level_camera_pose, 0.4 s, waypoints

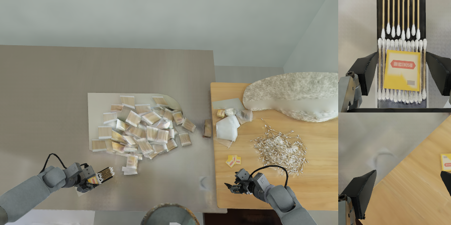R 325 1247 337, -42 78 46, 74 0 68, 77. L -339 1326 346, 36 91 22, 52 0 -85, 60. Camera 1424, 2 87 49, 100 -2 0
R581812334458578546574500568077 L415832337536591522552500415060

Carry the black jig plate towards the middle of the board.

R576822341457587525550500587076 L454832339542590506516500401055
